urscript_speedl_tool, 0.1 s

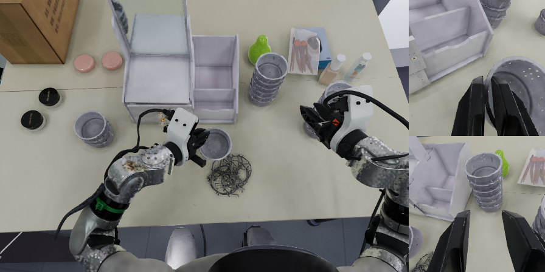R 210 493 254, -35 45 82, 94 21 28, 29. L 1 594 241, 60 51 62, 78 -20 -60, 7. Camera 694, 0 93 37, 100 0 0

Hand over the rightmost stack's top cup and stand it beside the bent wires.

speedl(in_tool([0.072, 0.186, -0.012, -0.17, -0.17, 0.32]), a=5) # right
rq_move(158) # right
speedl(in_tool([-0.123, -0.125, -0.077, -0.07, -0.42, -0.24]), a=5) # left
rq_move(255) # left
